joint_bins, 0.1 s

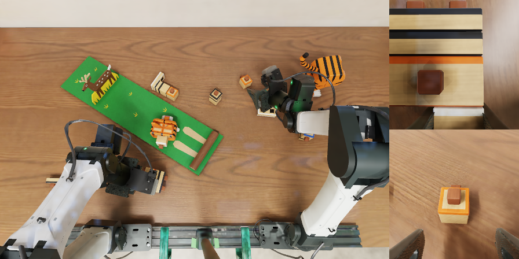R joints 0 120 50 33 -30 -19, 472 -187 45, 72 47 -52, 54 -84 -1, 60. L joints -4 73 33 -52 14 101, 154 203 51, -6 -23 -97, -97 23 1, 31. Camera 65 33 784, 33 -1 -95, -1 -100 0

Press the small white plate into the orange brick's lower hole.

128 128 128 128 128 128 164 128 129 129 128 128 128 0
